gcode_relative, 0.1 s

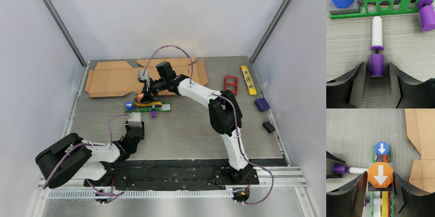R 381 139 131, -3 91 -42, 100 3 -1, 38. L 255 170 19, 89 -5 -44, -6 -100 -1, 40. Camera -112 24 853, 50 1 -87, -1 -100 -2

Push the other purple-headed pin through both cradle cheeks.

T1 G91 G1 X0.0 Y0.8 Z-3.0 A0.1 B0.0 C0.2 S0.0
T2 G91 G1 X0.0 Y0.0 Z0.0 A0.0 B0.0 C0.0 S40.4
